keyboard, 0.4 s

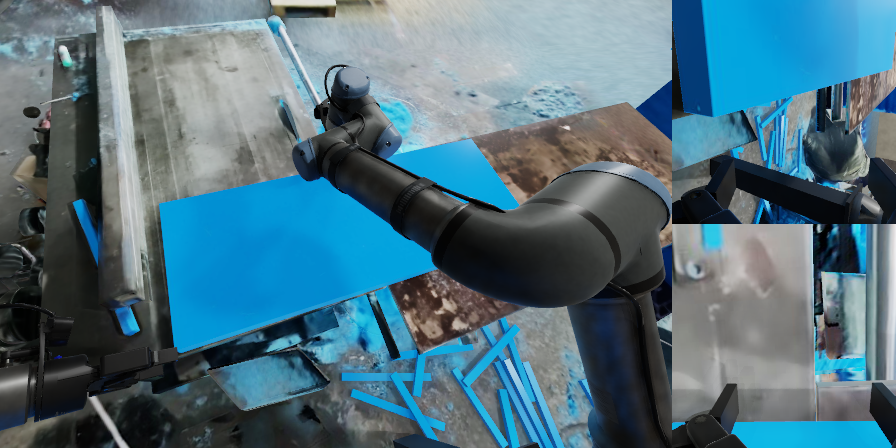R 65 702 590, -4 99 11, 94 0 33, 87. L -221 607 54, 79 54 28, 51 -84 18, 88. Camera 713, 10 87 49, 99 -11 0

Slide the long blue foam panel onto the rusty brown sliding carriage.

R> d7 r4 s15 k1 L> d1 f22
